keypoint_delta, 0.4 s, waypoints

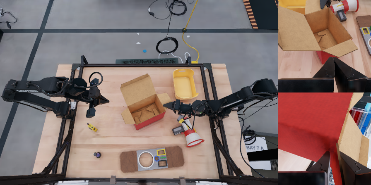R 134 892 316, -93 25 26, -29 -95 -12, 10. L -168 754 290, 76 65 0, 1 0 -100, 0. Camera 1032, -1 91 41, 100 2 0

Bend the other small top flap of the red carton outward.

R512494498503509501497491499 L500500499500500501500500501
